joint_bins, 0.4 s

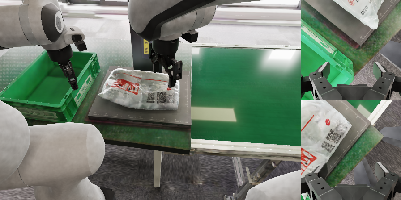R joints 21 -12 18 -136 5 124 39, 358 53 264, -1 1 -100, -74 -67 0, 85. L joints 17 -22 5 -155 3 133 23, 353 396 205, -1 0 -100, -74 -67 1, 77. Camera -134 1 671, 68 13 -72, 18 -98 -1

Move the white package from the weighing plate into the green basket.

112 77 104 88 129 117 121 254 120 133 93 128 109 134 35 250
